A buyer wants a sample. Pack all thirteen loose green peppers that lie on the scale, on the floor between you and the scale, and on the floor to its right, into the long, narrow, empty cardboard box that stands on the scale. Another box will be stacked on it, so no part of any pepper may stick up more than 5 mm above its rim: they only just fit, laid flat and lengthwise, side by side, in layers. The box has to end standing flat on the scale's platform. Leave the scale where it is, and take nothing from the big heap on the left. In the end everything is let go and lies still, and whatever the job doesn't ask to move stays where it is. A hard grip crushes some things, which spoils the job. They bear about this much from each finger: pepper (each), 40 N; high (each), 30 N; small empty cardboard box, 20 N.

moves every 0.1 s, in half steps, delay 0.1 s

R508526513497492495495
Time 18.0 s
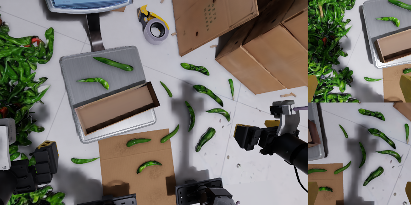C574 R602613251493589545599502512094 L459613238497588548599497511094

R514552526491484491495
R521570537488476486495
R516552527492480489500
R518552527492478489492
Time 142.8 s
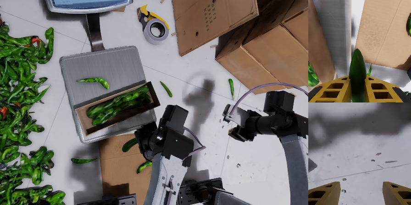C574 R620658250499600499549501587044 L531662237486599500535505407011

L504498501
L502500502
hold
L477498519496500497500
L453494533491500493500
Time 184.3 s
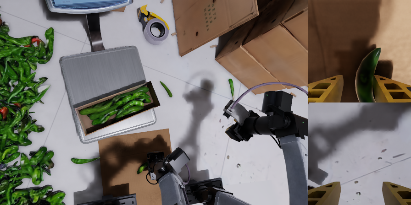C574 R618658250499600499568501573044 L554711210502600503516502401032

L474510482495504507492
L483506489497502506492
L493502495498502502492
L496502499500500500492
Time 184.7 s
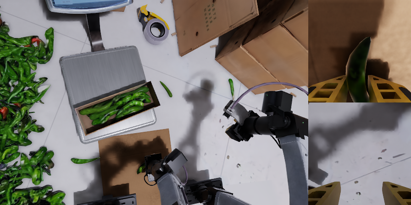C574 R618658250499600499568501573044 L551712208500600501514501401020

L496502499500500500492
L496500497500500502494
L498500500500498500495
L500500502500498500495
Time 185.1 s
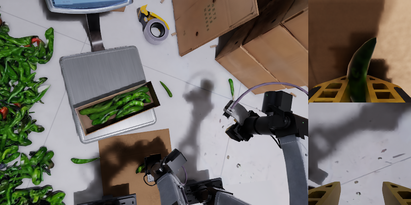C574 R618658250499600499568501573044 L551712207499600500513500401014

hold
L500460500500500500506
L500420500
L495392532503496492500
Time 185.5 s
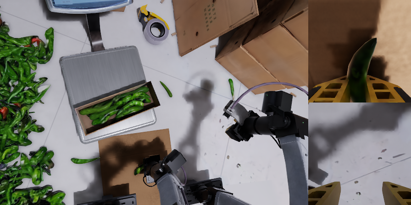C574 R618658250499600499568501573044 L547710204494600496513497401014

L501382573511492483500
L492384594509490481500
L484386591508492485500
L481386588506496485500
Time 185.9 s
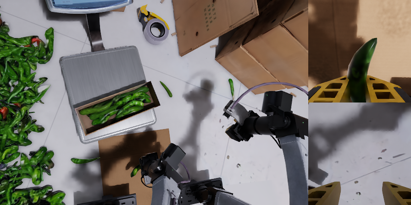C574 R618658250499600499568501573044 L541694210494600493521494402014

L479384588509496483500
L475382589509496483500
L473382589508496485500
L471382589510496485500
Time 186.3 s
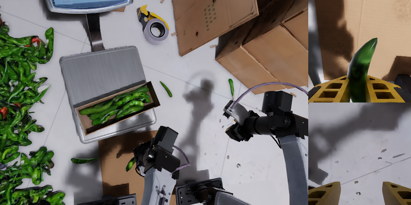C574 R618658250499600499568501573044 L534678221496599489528490404014

L469384586510496487500
L483422562508500489500
L498460540507502491500
L505482519505504493500
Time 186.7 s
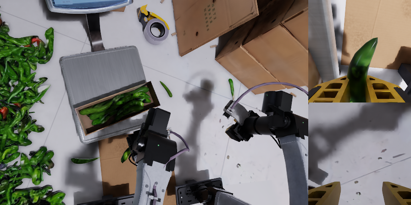C574 R618658250499600499568501573044 L528664231500600491531491405014

L506484515505502495500
L506484515505500495500
L506484515505500495500
L504486513505498495500
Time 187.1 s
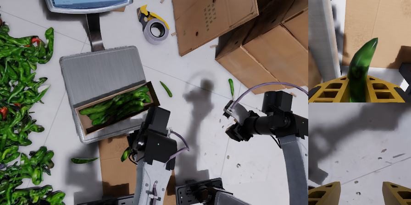C574 R618658250499600499568501573044 L528663232500600491529491405014

L503492509
L501496504
L502496502
hold
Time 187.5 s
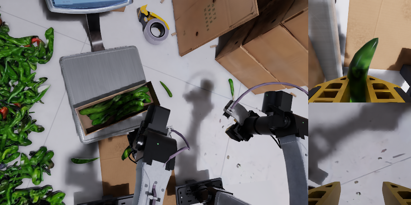C574 R618658250499600499568501573044 L529662233502600492530492405014

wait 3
L480500523
L461500547498500500500
L451504559496500499500
L449508559494504499500
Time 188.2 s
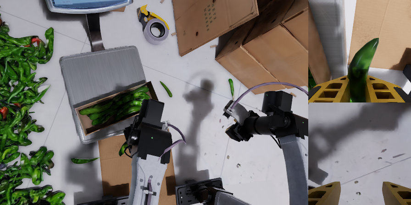C574 R618658250499600499568501573044 L525661238503600492532492406013

L449508559494506499500
L449508559494506499500
L448508561494506497500
L448510561494504497500
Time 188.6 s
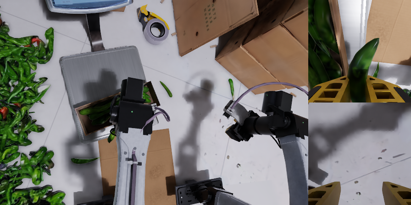C574 R618658250499600499568501573044 L516661249504599489534488407013

L456510554496504497500
L468530540494504497500
L478546527492504497500
L490558515492504499500
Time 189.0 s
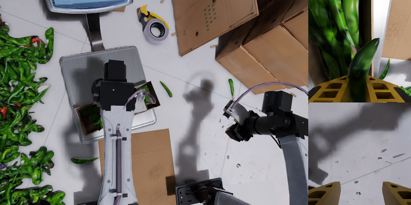C574 R618658250499600499568501573044 L508663257505599487534486407013

L497558506
L502550498
L502552484492502499500
L503552480490502499500
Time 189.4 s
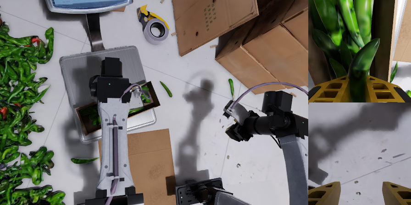C574 R618658250499600499568501573044 L507669261506599488533487407013

L503548480490502499500
L503542480490502499500
L503540480490502501500
L501534480490500501514
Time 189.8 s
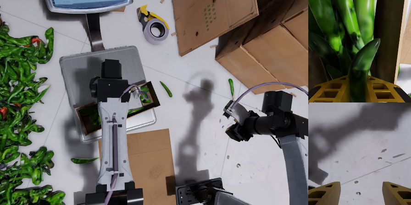C574 R618658250499600499568501573044 L507673261506599488533487406013

L501530480490500501508
L501526480492500501500
L501526480492500501500
L503526480492500501500
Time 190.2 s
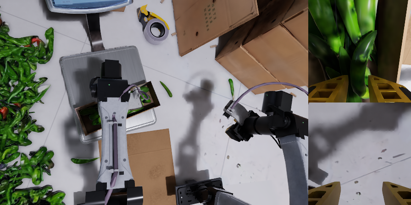C574 R618658250499600499568501573044 L507674261506599488533486406021

L501524480492500501500
L502518486492500499500
L501490496
L501464504
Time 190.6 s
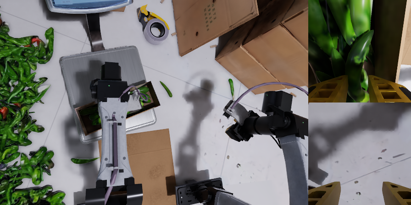C574 R618658250499600499568501573044 L507676259506599484533483407021

L501422510
L501392522510500499500
L500416524512502500500
L501448522514502500500
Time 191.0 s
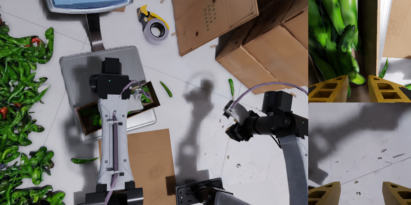C574 R618658250499600499568501573044 L507667257506598479533478408021

L500468514510502499500
L501472510508500501500
L501472510510500501500
L500472514510502499500
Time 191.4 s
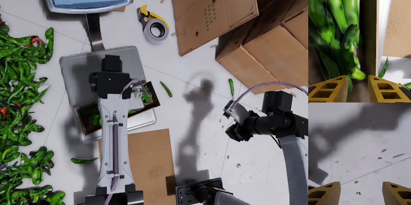C574 R618658250499600499568501573044 L507665258506598480533479408021

L501476510508500501500
L501480506508500501500
L500486502
L500488500
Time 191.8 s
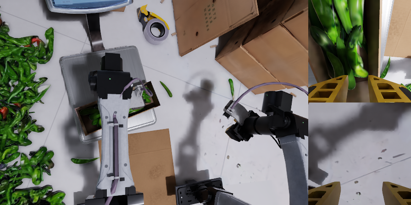C574 R618658250499600499568501573044 L507663260506598483533482407021

L500494500
hold
hold
hold
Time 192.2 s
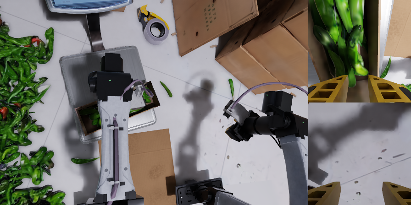C574 R618658250499600499568501573044 L507662260506599484533483407021

L486502472502504500507
L474502446504506501507
L463502420502510502500
L465506434500508502500
L463514434498510502507
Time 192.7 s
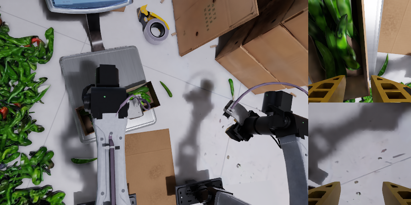C574 R618658250499600499568501573044 L504660252506599489531487406028

L463520426498510502507
L457520411497512504500
L466514432497512504500
L467522434497512504507
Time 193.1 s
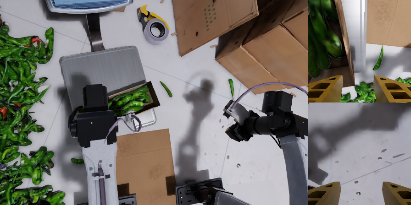C574 R618658250499600499568501573044 L499660241505600491528490404034

L464536428498512502507
L458542413495512503500
L468534432495512503500
L473544439496514501508
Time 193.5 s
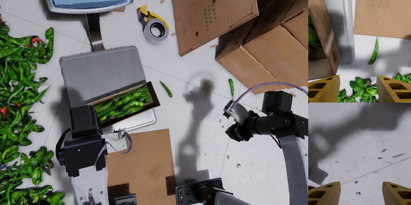C574 R618658250499600499568501573044 L494663231503600494525494403041

L473562439498514502508
L471572425496514501500
L481558439494512501500
L484562447494514501500
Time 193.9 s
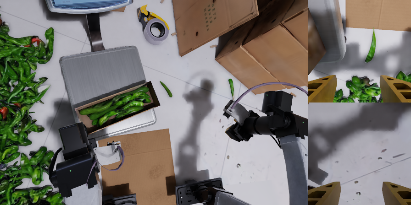C574 R618658250499600499568501573044 L489670223501600498521498402048

L485576453496514501500
L484586443492514501500
L490570446490512499500
L493562452490510499500
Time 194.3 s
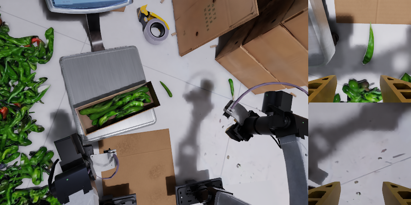C574 R618658250499600499568501573044 L486680218499600501516501401048

L494556459494510499500
L496556459492508499500
L500550460490508499500
L499544464490506497500
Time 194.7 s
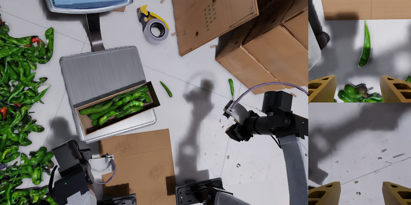C574 R618658250499600499568501573044 L484687215498600503513503401048

L501540464490506497500
L503538464490504497500
L507538465488504496500
L505538464489504494500
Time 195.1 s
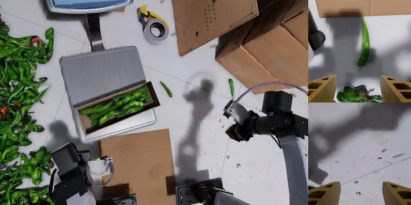C574 R618658250499600499568501573044 L483690214497600504511505401048

L505538464489504494500
L507536465487504494500
L511530467487502494500
L510526471489502494500
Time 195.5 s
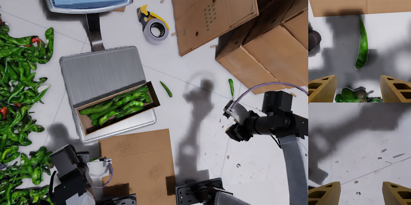C574 R618658250499600499568501573044 L482692213497600505509505401048

L510524471489500494500
L510524471489500494500
L510524473489500494500
L509518479491500495500
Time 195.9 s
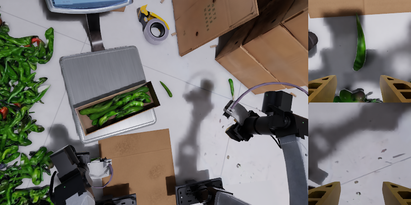C574 R618658250499600499568501573044 L483693211498600503509503400048

L504510488
L501504494
L501502496
hold
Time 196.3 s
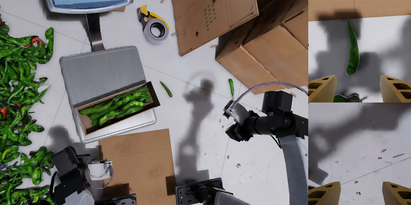C574 R618658250499600499568501573044 L483695209499600500509500400048

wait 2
L502526510
L503550521500496500500
L506570511
L512574502496496497500
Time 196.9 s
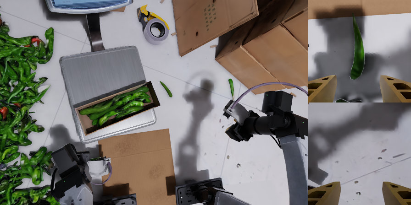C574 R618658250499600499568501573044 L482700212498600501509502400048

L511560496
L511546496
L508528499498498500495
L508518501498498500495
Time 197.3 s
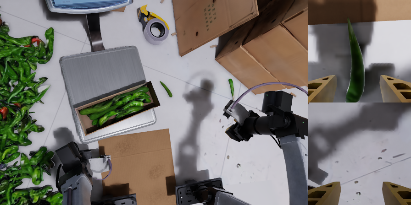C574 R618658250499600499568501573044 L483711211499600500510500401047

L508510503498498500492
L505504505500498500492
L505500505500498500492
L503500507500498500492
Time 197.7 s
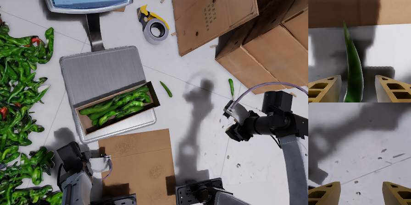C574 R618658250499600499568501573044 L483712211500600499511499401036

L503500505500500500492
L503500507500500500492
L503498507502500500492
L501498504502498500492
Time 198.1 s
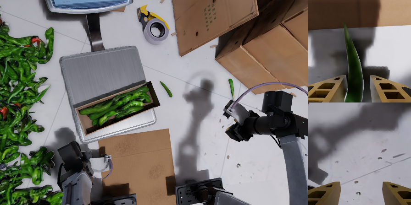C574 R618658250499600499568501573044 L484712211500600499510499401024

L499498504502498500492
L499498504502500500492
L499498504502500500493
L499498504502500500495
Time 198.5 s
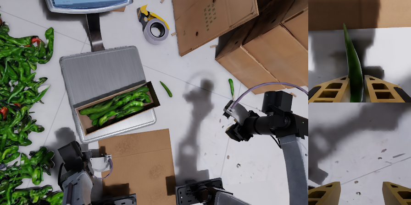C574 R618658250499600499568501573044 L484712211500600499511499401012

L499498504
hold
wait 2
L500474502
L500448502
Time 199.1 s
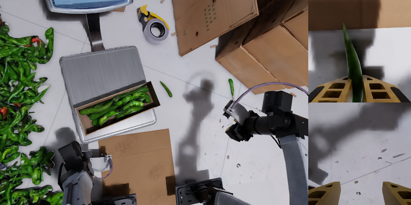C574 R618658250499600499568501573044 L484712211500600499511499401009

L497418508
L489402519507502505500
L501394547507490505500
L517392565505480505500
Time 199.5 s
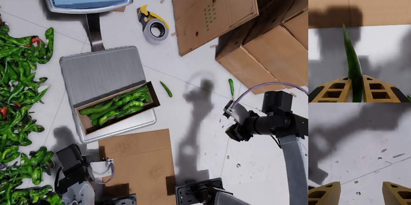C574 R618658250499600499568501573044 L486700209501600496511496401009

L529394575504468503500
L531392575504460503500
L535392576504456503500
L537390576504454503500
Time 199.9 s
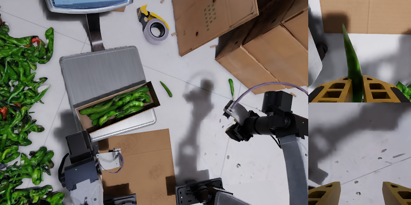C574 R618658250499600499568501573044 L492683218501600493520493402008

L543396577502454502500
L547404580500454502500
L542438569498460500500
L534466556500466500500
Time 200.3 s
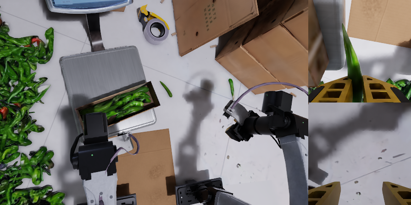C574 R618658250499600499568501573044 L499666230500600493537494407008

L527486538498474498500
L522490530496480497500
L518490527498486498500
L516490527498488498500
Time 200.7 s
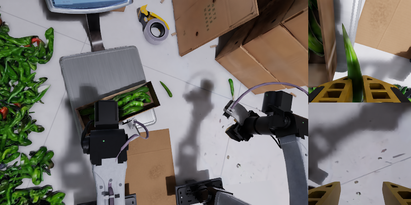C574 R618658250499600499568501573044 L503663236500600493548493412008

L515490522499490496500
L513492522499492496500
L515492522499492496500
L513492520500494498500
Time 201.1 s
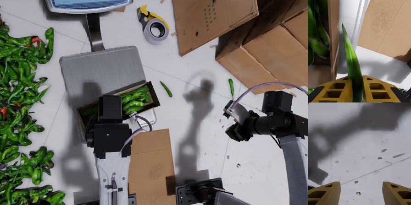C574 R618658250499600499568501573044 L505662238501600492552493415008

L510494516
L506494511
L504496511
L504496511
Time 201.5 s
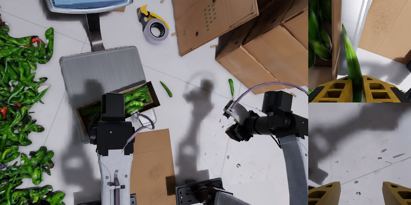C574 R618658250499600499568501573044 L506662239501600492553493416008

L503498509
L501498504
hold
hold
